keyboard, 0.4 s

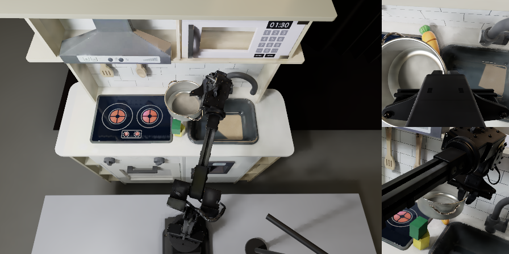R 50 588 370, -19 91 37, 98 15 15, 7. Camera 1051, 2 91 42, 100 -2 0

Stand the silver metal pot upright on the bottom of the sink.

> d55 f2 w1 q1 x7
